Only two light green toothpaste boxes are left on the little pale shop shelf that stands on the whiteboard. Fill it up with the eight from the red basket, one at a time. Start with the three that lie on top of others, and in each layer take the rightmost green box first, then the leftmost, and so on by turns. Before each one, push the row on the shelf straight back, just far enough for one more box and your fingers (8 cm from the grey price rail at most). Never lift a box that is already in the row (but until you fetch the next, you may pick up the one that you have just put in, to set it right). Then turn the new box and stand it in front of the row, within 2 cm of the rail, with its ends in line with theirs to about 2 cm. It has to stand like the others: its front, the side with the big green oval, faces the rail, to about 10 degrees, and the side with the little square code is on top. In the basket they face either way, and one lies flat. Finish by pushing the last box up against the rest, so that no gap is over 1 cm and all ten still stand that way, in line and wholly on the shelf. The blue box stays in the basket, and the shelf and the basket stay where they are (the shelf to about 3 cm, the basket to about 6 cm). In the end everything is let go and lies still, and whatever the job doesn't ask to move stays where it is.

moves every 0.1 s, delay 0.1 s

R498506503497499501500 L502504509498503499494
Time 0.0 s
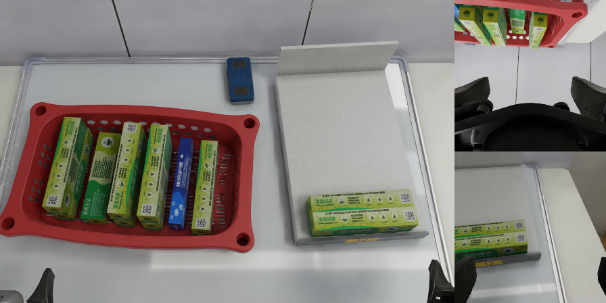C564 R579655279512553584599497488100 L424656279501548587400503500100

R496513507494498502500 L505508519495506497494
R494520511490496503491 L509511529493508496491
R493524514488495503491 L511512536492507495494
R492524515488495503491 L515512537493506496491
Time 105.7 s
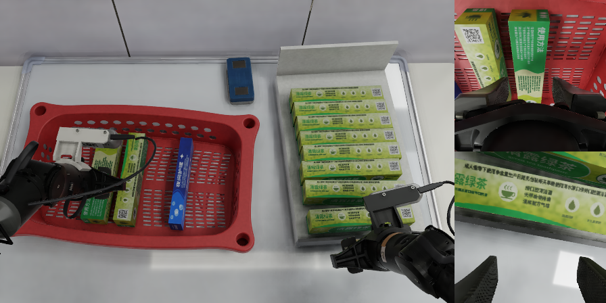C564 R556695297498595531598495520064 L434697329504593537400501509053

R502507504501508502500
R502508504501509503500
R502508505501509503500
R501508504501508502500
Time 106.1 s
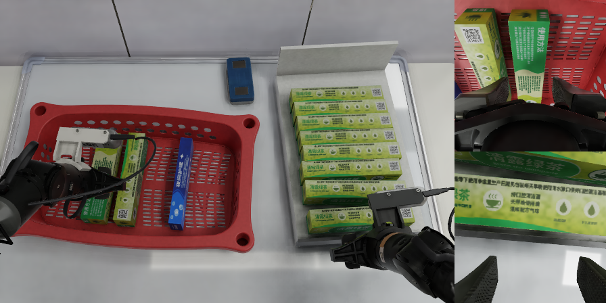C564 R557697298499595533599498511064 L434697329504593537400501509053

R501505503501506502500
R500503502501503501500
hold
hold
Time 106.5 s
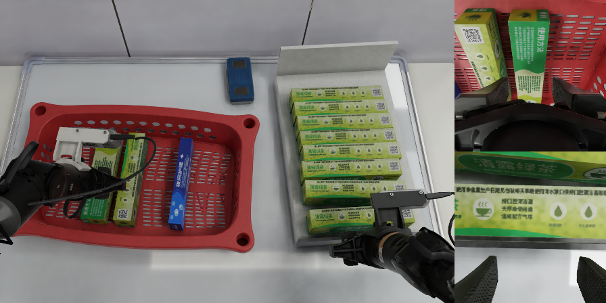C564 R557699299499594534600499506064 L434697329504593537400501509053

hold
hold
hold
hold
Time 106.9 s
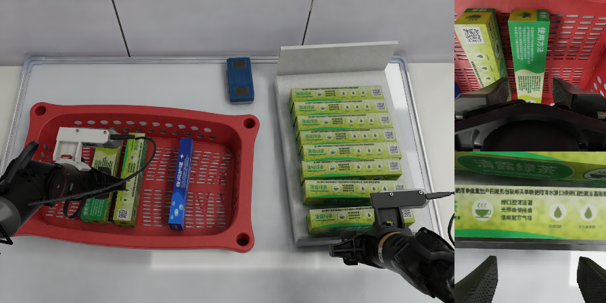C564 R557699299499594534600499506064 L434697329504593537400501509053

hold
hold
R501501507 L500508500
R502503514 L500515499
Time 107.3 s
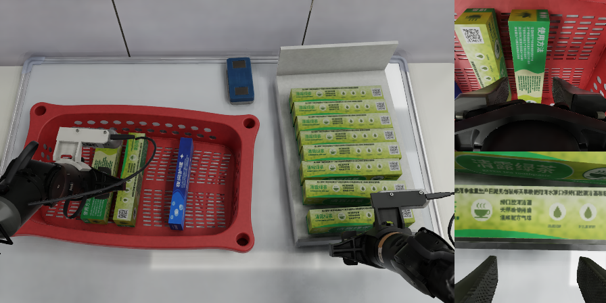C564 R557699299499594534600499505064 L434697329504593537400501509053

R500502523 L500524499499500500505
R498498529 L499528500499501501505
R496496532 L499528501
R496496533 L499527501
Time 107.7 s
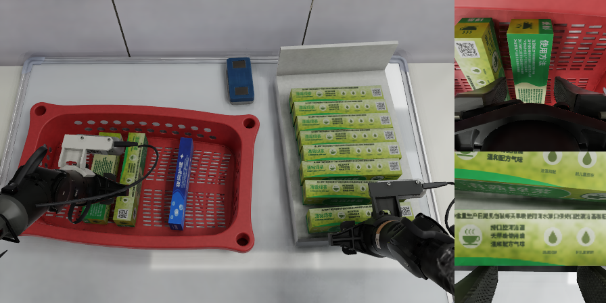C564 R558701305500595532600498505064 L434704329504593537400501509058

R496496533 L499522501
R496495534 L499518501
R496494531 L499512501
R496492531504499502500 L500509500
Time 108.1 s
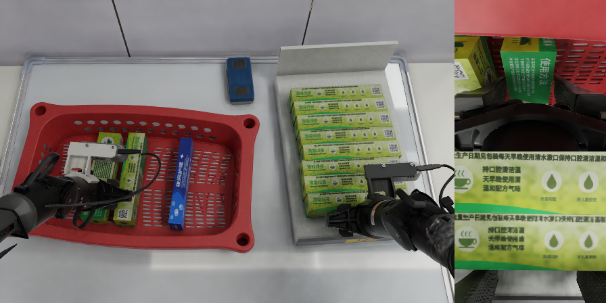C564 R558702312501596529600498505064 L434711329504593537400501509058

R495491527505500502500 L500506499500500500460
R495489523506500502500 L500504499499500500460
R495489519506500502500 L500503499499500500466
R495489518506500503500 L500503498499500500470
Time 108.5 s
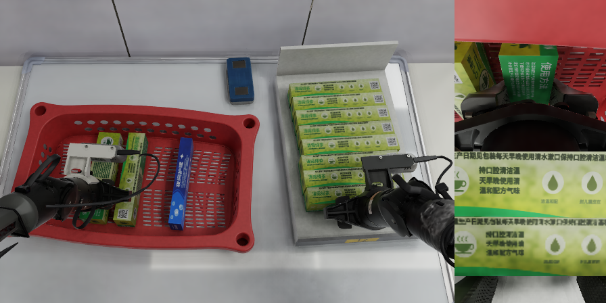C564 R558703315501596528600497505064 L434712329504592538400501509041

R495489517506500503500 L500503499499500500470
R495489517507500502500 L500503499499500500470
R495490516506500502500 L500494499
R496491513505500502500 L501484499
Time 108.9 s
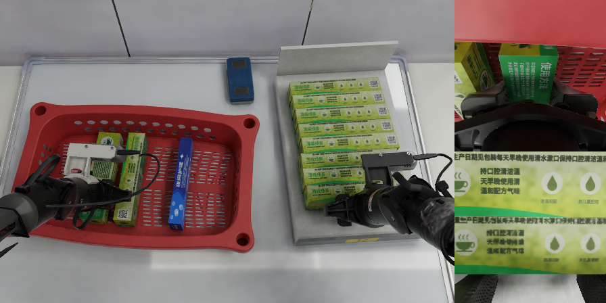C564 R558702316501596529600497505064 L434712329504592538400501509041

R497491498504500502500 L500471498
R498491483503500501500 L500459499
R486488481498502505500 L506450503502501498490
R475488484492504508500 L512446506504502496490
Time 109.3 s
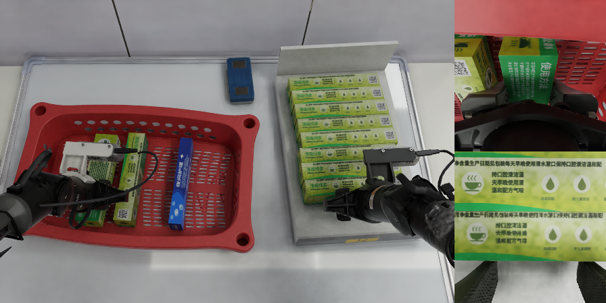C564 R556698318498594535600500504064 L433706327503594534400501508041

R467491486487505510500 L522451505504503492490
R462491488485505512500 L531457503503504488490
R460492489483504513500 L539465501501505484490
R459493489482502513500 L543470499500506482490
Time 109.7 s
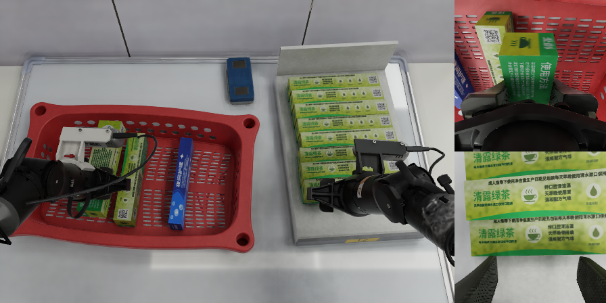C564 R545692319488594530599514497064 L439695327512593534401509510041

R460495486480501513500 L546475496498506481490
R461498481478501512500 L547478494497506480490
R462498481478501512500 L548480493496506480490
R461498481478500513500 L548482492495507479490
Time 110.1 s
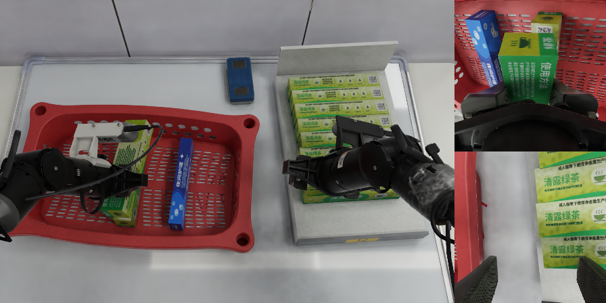C564 R531685323472593522595530491065 L453691325532590528405530513041

R460497481479500513500 L549484492495507479490
R459497481479499514500 L549484492495508479490
R459497481479499514500 L549483491495508479490
R460497480479498514500 L548483491496508480490
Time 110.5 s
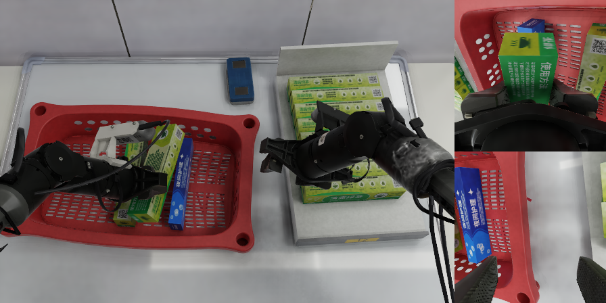C564 R518680326457589512588545483065 L467689322552583520415550514041

R472501478482497510500 L535484494498506485490
R475501478483496509500 L532486494498506486490
R477501478484496509500 L529486495498505487490
R477500479484496509500 L529487494498506487490
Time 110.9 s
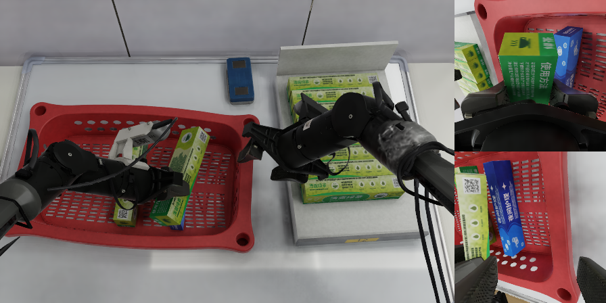C564 R508677327445584505580554476065 L477688320565575513424563514041

R480502478485496508500 L526486494499505488490
R483504477486495506500 L523486495500505490490
R486506477487495505500 L520486495500505491490
R488507477488495504500 L518487495500505492490
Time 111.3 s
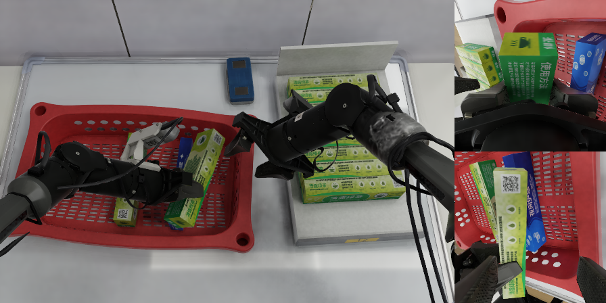C564 R502675328438578501575560471065 L483688319572569510430571513041

R488507477489494504500 L517488495500505492490
R489507477489494503500 L517487496500504492490
R489507477489494503500 L516487496501504492490
R490507477489494503500 L515486495501504492490
